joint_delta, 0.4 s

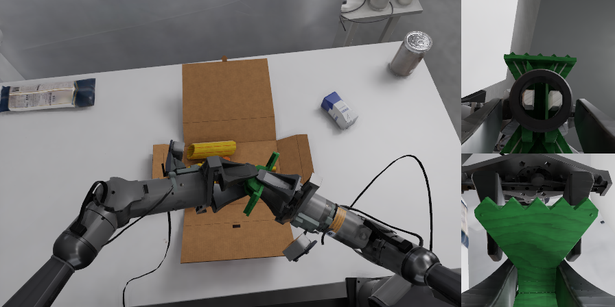R joints 46 65 -15 -29 -59 -54, 213 -60 291, 54 82 18, 12 -28 95, 27. L joints -32 75 -55 -84 47 1, 217 -31 298, 15 -95 -27, 15 -25 96, 56. Camera -2 3 875, 43 -3 -90, -12 -99 -3

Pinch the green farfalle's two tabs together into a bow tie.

R500500500500500500473 L480487511500499496501
